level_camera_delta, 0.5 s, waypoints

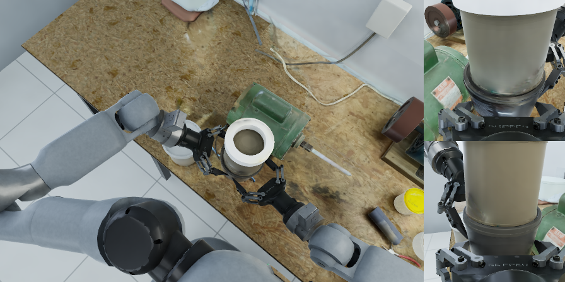R 98 858 262, -59 29 75, 78 0 62, 99. L 61 857 285, 80 57 -18, -23 1 -97, 97. Camera 1034, 0 93 37, 100 0 0

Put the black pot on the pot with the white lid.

R358466574501495500461 L362465568498496499461
